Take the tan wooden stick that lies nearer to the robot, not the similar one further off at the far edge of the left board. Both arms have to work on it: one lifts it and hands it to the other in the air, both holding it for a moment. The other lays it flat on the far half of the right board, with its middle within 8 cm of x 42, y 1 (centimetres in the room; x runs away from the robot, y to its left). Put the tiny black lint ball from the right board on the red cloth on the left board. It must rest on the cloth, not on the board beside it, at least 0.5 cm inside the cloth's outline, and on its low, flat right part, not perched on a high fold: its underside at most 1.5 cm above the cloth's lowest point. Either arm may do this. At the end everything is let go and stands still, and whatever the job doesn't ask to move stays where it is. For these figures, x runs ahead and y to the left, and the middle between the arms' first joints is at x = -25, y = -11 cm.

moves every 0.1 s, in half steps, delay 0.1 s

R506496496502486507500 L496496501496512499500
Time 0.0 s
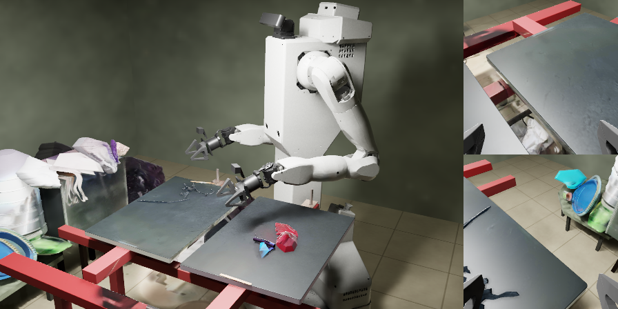C520 R450692759413535465464505593089e601682812 L491693645413536466464502593089e638682706

R513496492503472514500 L489488502491524497500
R517498495507466517495 L486484497488530493495
R519504500507466515495 L486482493487530495495
R520506497505466515495 L482480496489530496495
R518506496505466515495 L484484498489530496495
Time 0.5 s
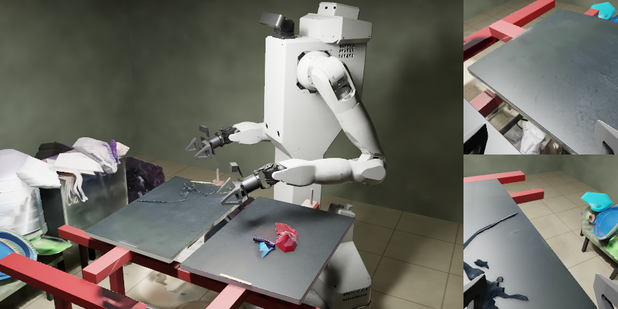C520 R453688756421525444441496581084e597680826 L488692646409538483485508599084e640682691

R518506496505466515495 L484484498487530495495
R518506496505466517495 L484482496487530495495
R518506498507466515495 L484482496489530496495
R518510498510468514495 L484482496489530496495
R516508497512468515495 L482484498487530495495
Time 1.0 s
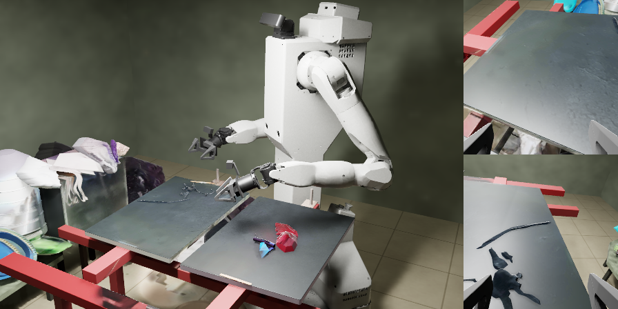C520 R458688754439518423421483559074e590675843 L485689646410542504511515598074e640679670

R517508495514468516495 L482482498486530497495
R515506495515468516495 L481482500488532498495
R513506494515466516495 L484484498489532496500
R515508493514466516495 L482486498489530496495
R513510494513468517495 L482482498488530498495
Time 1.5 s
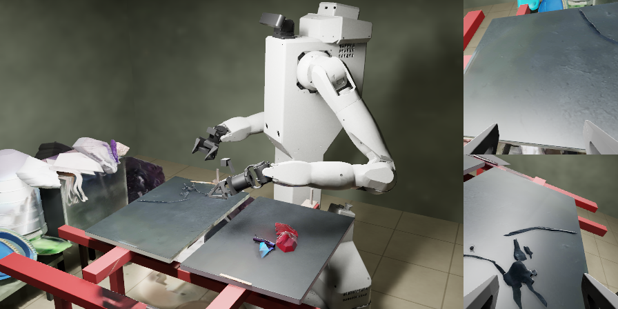C520 R463689752461521410411466531065e578671856 L482687647415547524538521590066e635674650

R513510494515468516495 L482484498488530498495
R515512495518468515500 L482484498488530498500
R512508496520470516495 L482484496487530495495
R510508495522472516495 L482484496487530495495
R513510494522472516495 L479482493488530498495
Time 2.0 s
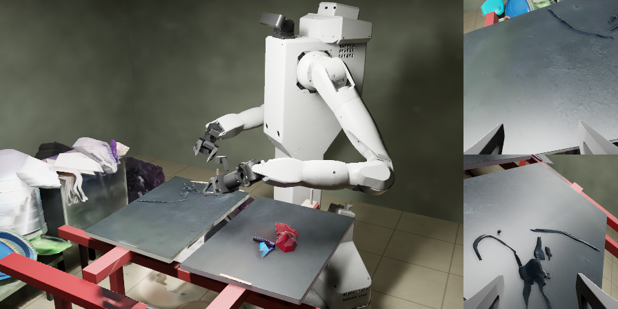C520 R467692751483531406412452500055e565667864 L479685648427553542561525575057e627667633

R512510496522472516500 L479484493488530498500
R510512495522470516495 L481484493488530498495
R508512496522470516495 L481482495488528498495
R506510496522472516495 L477482492488528498495
R505510498522474514495 L479484493488530498495
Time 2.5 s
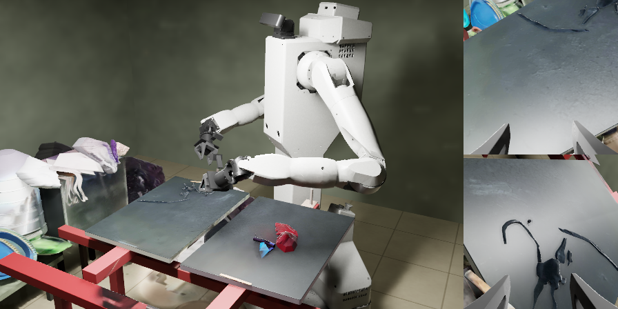C520 R471695749502548413424444468047e552662868 L475683648442560556580527554048e615661621

R508512496525476513495 L478484490488530498495
R506512496528478516495 L478484490487528500495
R504510495528478516495 L477484492487528500495
R504510495529478515500 L479486494488528498500
R499510497529480515500 L477486494488530498500
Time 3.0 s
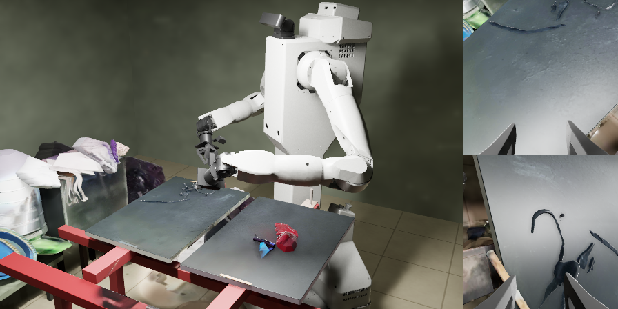C520 R474700749512569429440448439037e540660869 L472682649461566564592527529039e601657615

R498510495526480516500 L475484493488530498500
R499510496526480516500 L474484495490528498500
R499512496529480515500 L475486499490528498500
R498512495531484515500 L477490500490530498500
R494510494531486515500 L475488499490530498500e437470486
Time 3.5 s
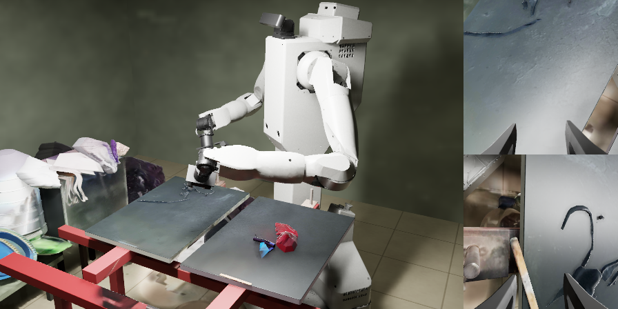C520 R476705750513587453459462417037e530660865 L469680648482573566597523501039e586654613

R497510490531488513500 L473488499490528498500e437462479
R497510490531488513500 L476486496490530498500
R495508490527488514500 L477482487490528498500
R495508490523490513500 L476484491492524499500e446460485
R496506492518492509500e458494481 L481494506494520500500e461456479
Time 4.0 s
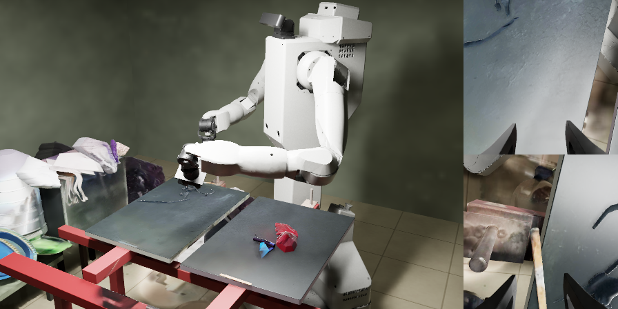C520 R476709750506598482473484405037e521663857 L465680647500578562595519476039e572649612

R499508491519492507500e449488482 L485494499492522499500e460456481
R487508500526492511500 L481484482489522500500
R480504501521494512500 L481482481491516501500
R491502490507496505500e473494486 L485488495497508501500
R502500490e482490498 L495500507e493482491
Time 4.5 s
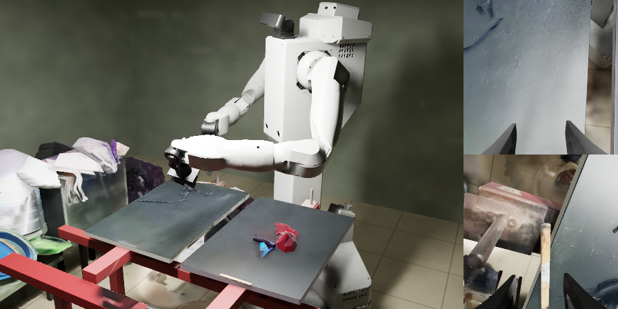C520 R476710750499600500480500402037e513663852 L461678646511581557590516460039e563642609

L502506505e500484489
R494498500
L496488488
L499494491
L501500496
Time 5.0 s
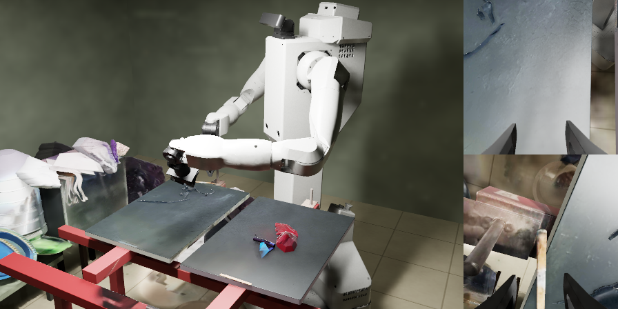C520 R477711749499600500481500402037e511662852 L461679648513580558590515459039e562641609

L501502496
L501502496
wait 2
R501516496500502500495
R502530490500502500495
R502526490500500500495e486492497
R509526493e480486501
R498518499
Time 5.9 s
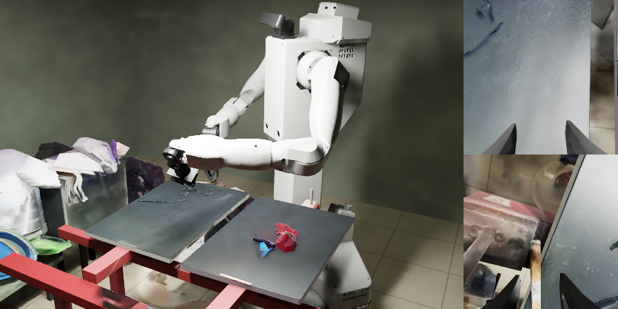C520 R478716747500600500480500402030e511662851 L461679648513581558590515458039e562640609

R487512502
R495516502
R498516499e486488503
R500512500e481482506
R495508502
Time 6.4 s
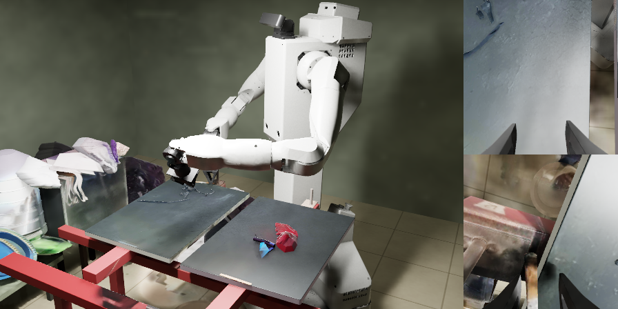C520 R478720747500600500481500402030e508661851 L461679648513581558590515458038e562640609

R489506502
R496510501
R500510500
R500508500500500500495e489490502
R500504500500500500495e489490502
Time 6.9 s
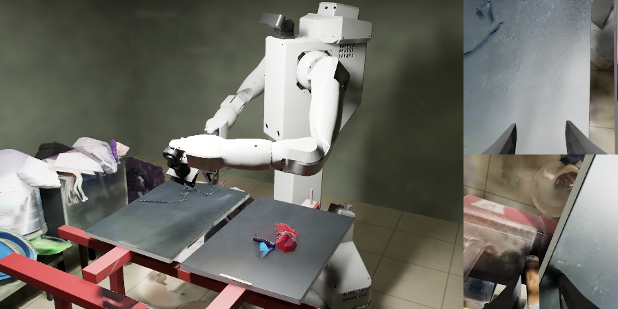C520 R477721747499600500480500402028e507660851 L461679648513581558590515458038e562640609

R497504501500500500495
R501504504500500500495
R501504503500500500495
R501504504501500498495
R502504505501500498495
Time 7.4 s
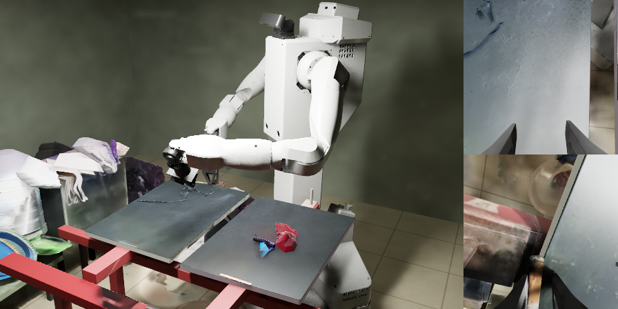C520 R476721746499600499480498402019e505659851 L461679648513581558590515458038e562640609

R502504505503500499495
R502504505502500501495
R501504504502500501495
R503504503501500498495
R503504503500500500495
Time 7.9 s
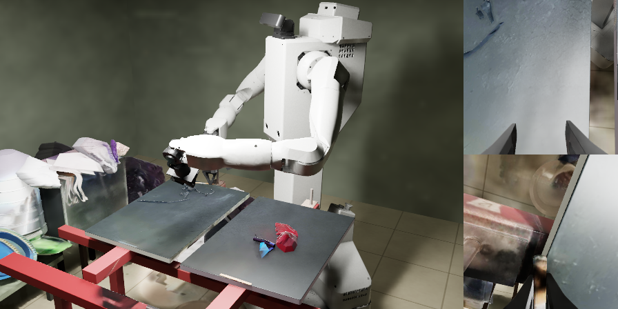C520 R476721747499600500480499402010e505658851 L461679648513581558590515458038e562640609

R501504503500500500495
R502504501500500500495
R502504501500500500495
R502504501500500500507
R502504501
R502504501
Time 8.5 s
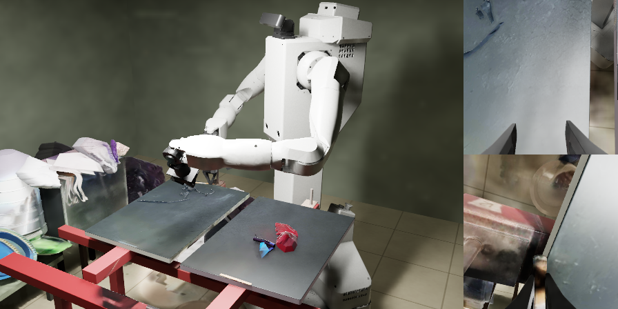C520 R476721747499600500480500402009e505658851 L461679648513581558590515458038e562640609

hold
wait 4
R500474494
R501446485500496500500
R497430467501480504500 Le502470482
R491426448499466508500e444480467 Le502460475
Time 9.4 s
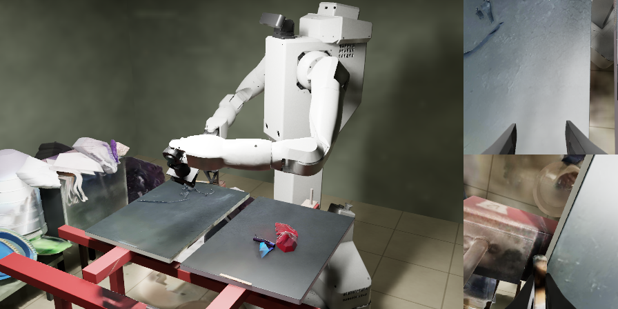C520 R477718747499600501482501402009e504658850 L461679648513581557590515458038e562640608

R486436433498462510500e434480453 L498490493
R485440429500458511500 L493482491
R484454450497474508500 L496490499e499472485
R491464448498476506500 L500500506e500468483
R494470445502468507500e446478451 L499496497
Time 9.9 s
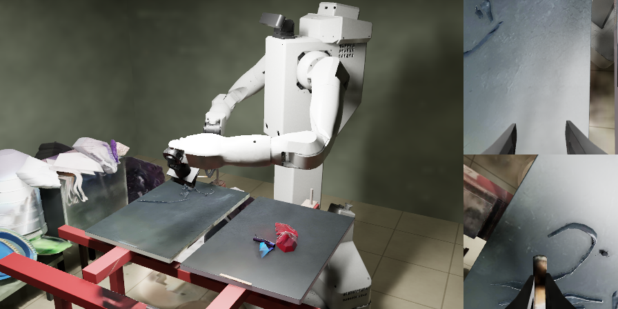C520 R475707733492600499510500400009e493656841 L462680648514581557590514458038e562633605

R497476454502476505500e446470461 L491484495
R484464439499474508500e443468452 L494490498
R476460430498466510500 Le500476489
R482470449499478508500 Le498470487
R496476446500476506500 L497492497
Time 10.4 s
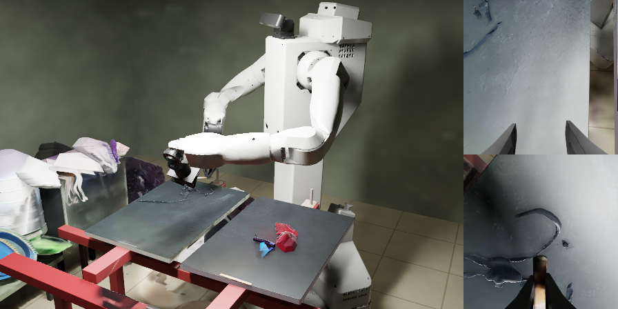C520 R474703721488599498532502405009e483652831 L462681648514581557590514458038e561630603

R496484439502468507500e454470445 L489480496
R495484454500476506500e454460458 L494490500
R481468440497474509500e450458450 Le499480491
R476466432500466513500 Le499478491
R484476450501478509500 L499494497
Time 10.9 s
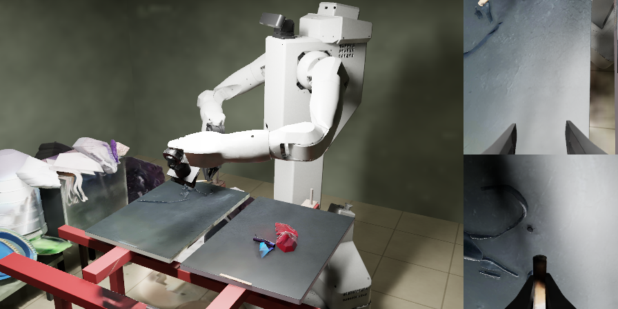C520 R474701710484599496552505415009e476647821 L462680648514581557590514458038e561626601

R500482442500476506500 L489482494
R500488436502468507500e468468442 L494490498
R495488454501476504500e465462455 Le498482493
R483470441499476508500 Le498480493
R478472432500468513500 L497492497
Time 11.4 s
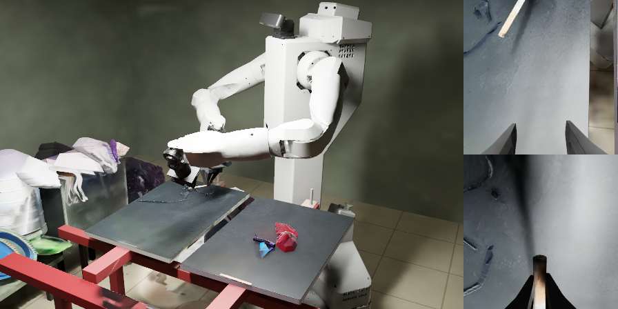C520 R474701697482598493569508428009e470643808 L462680648514581557590514458038e561623600

R489482447499476508500 L491484497
R503486446501476504500e477468451 L497512514
R498490440502470507500e475460444 L504538529
R486482450501478509500 L509538527
R486472450497482509500 L513542530e497506503
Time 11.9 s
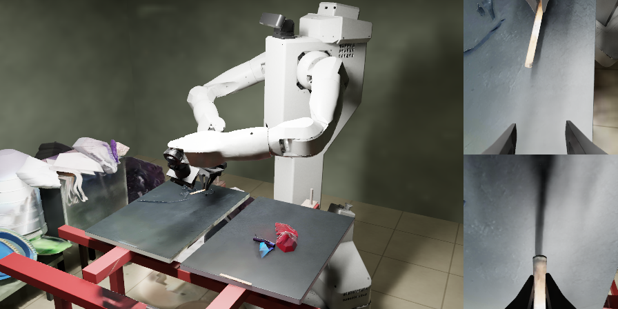C520 R473701685479597489584512446009e466637798 L461682649512581557590516459038e561623600

R493484461500480506500 L506536532e494506504
R498490465501482504500e485468465 L502528530
R501492475501488504500e482464472 L496512522
R491480484500494506500 L500516519
R489478490 L502520518
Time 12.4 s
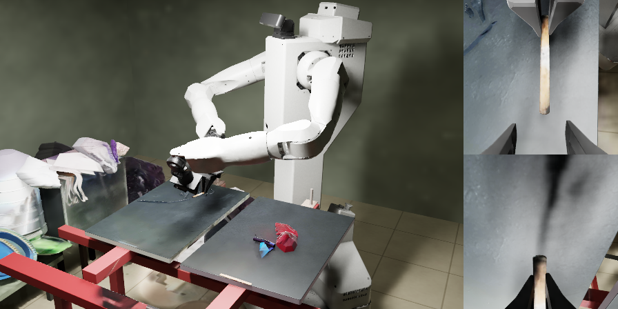C520 R473700677478597486590514458009e463633791 L463689654512581557590516458038e560624601

R493486495 L504520518
R497490497 L504518518
R497490497e491480495 L503512516
R497490497e491480495 L501512515
R495486496 L501514515
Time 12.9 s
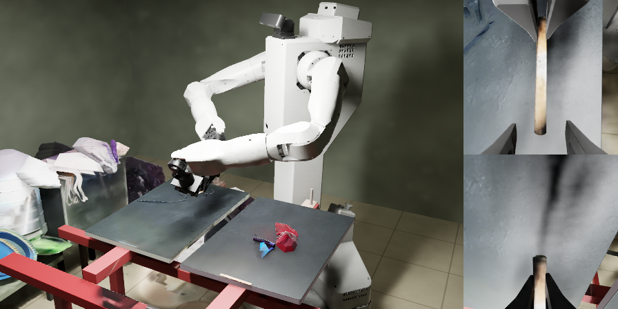C520 R472699677477596486589515458009e463631790 L463692656512581557590516459038e560626602

R496486494 L503516516
R498488495 L503512514
R497488497 L501508509
R497488497 L499504508
R498488495 L499502508
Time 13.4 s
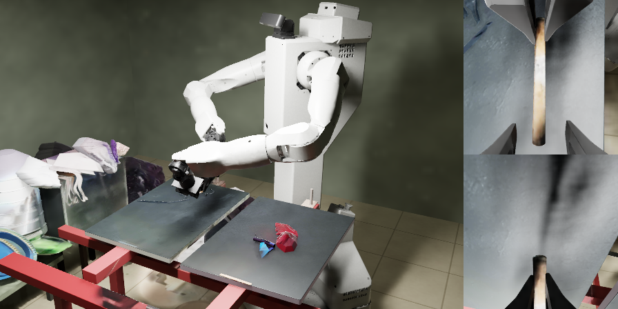C520 R471699677476596486590516458009e462630790 L464694658513581557590515459038e560627602

R497488497 L500502506
R497488497 L500502506
R497488497 L500502506
R498488495 L500502506
R498488495 L500502506
R499490497 L499502504
R501492498
R501494498
R499494497
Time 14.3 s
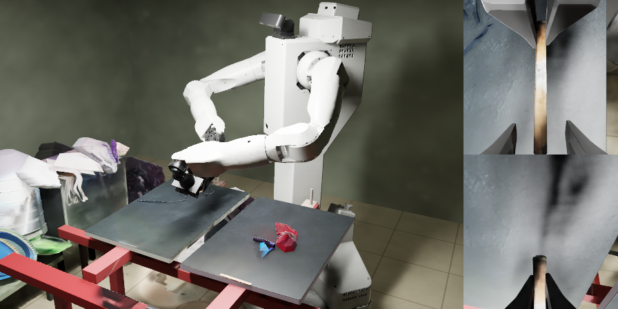C520 R471699677476596485589516458009e462629789 L464695659513581557590515458038e559627602

R499494497
R501494498
R501494498
R501494498
R499494497
R499494497
R498496499
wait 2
L500500500500500500495
L500500500500500500495
L500500500500500500495
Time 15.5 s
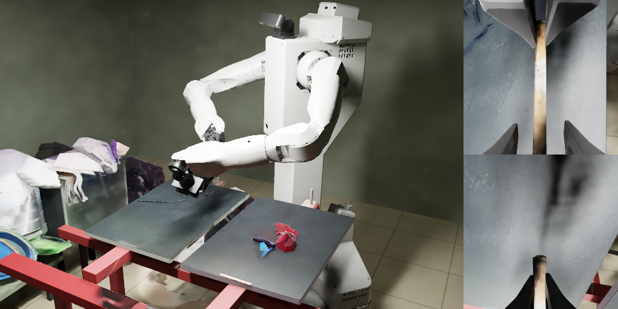C520 R471698676476596485589516458009e462629789 L464695659513581557590515458035e559627602

L500500500500500500495
L502500501500500500495
L500500500500500500495
L500500500500500500495
L500500500500500500495
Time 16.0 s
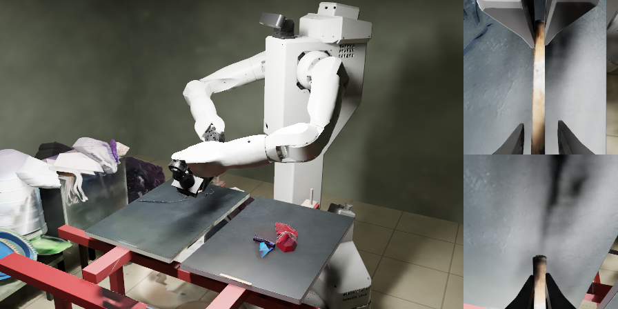C520 R471698676476596485589516458009e462629789 L464695659513581557590515458025e559627602

L500500500500500500495
L500500500500500500495
L500500500500500500495
L500500500500500500495
L500500500500500500495
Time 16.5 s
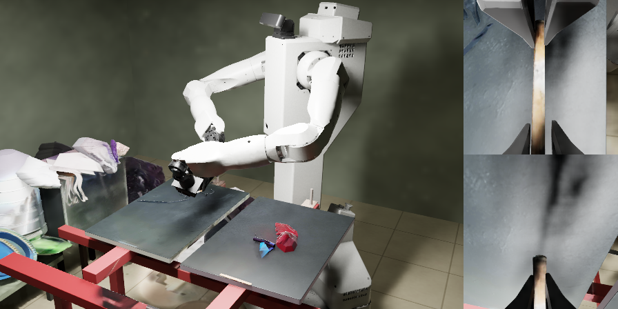C520 R471698676476596485589516458009e462629789 L464695659513581557590515458017e559627602

L500498500500500500495
L500498500500500500495
L501500498500500500495
L503500499500500500495
L502500501500500500495
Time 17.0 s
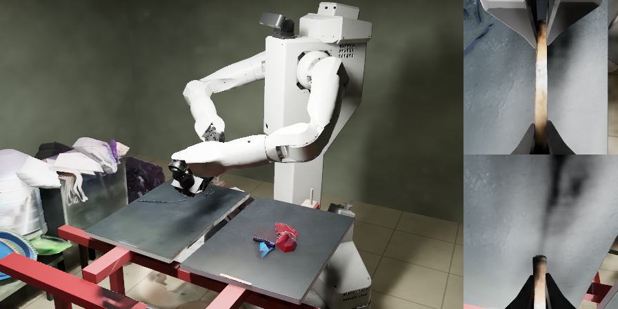C520 R471698676476596485589516458009e462629789 L463695659512581557590516459009e559627602

L501500498500500500495
L501500498500500500507
hold
hold
hold
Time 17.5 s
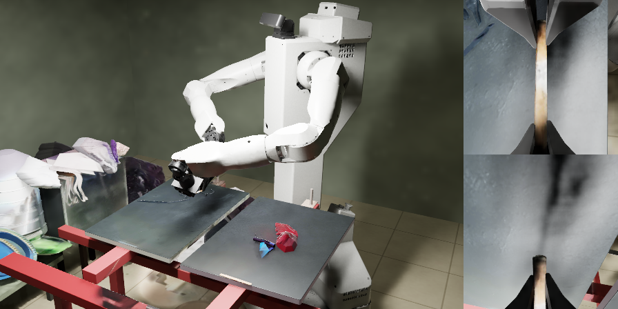C520 R471698676476596485589516458009e462629789 L463695659512581557590516458009e559627602

R500500500500500500517
R501500498500500500517
R500500500500500500511
hold
hold
